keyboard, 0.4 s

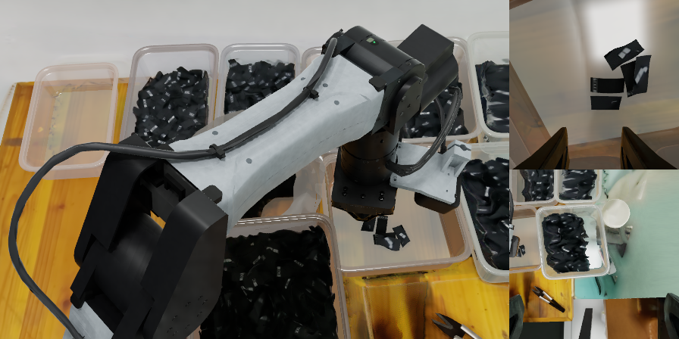R 318 404 262, 0 89 46, 100 1 -2, 98. L 81 655 359, 5 100 4, -21 5 -98, 38. Camera 703, -7 85 53, 100 8 0

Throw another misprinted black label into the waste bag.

L> x1
